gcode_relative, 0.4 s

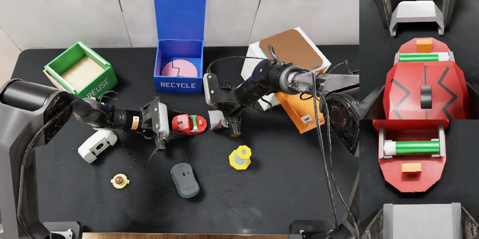R 346 -87 20, -4 48 -88, 100 10 1, 60. L 329 14 16, 11 -88 -47, -99 -12 -1, 60. Camera -1 -5 718, 44 3 -90, 0 -100 -3

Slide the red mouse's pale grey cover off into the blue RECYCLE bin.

T1 G91 G1 X0.3 Y-0.5 Z0.6 A0.0 B0.0 C0.0 S50.0
T2 G91 G1 X0.0 Y0.0 Z0.0 A0.0 B0.0 C0.0 S49.7
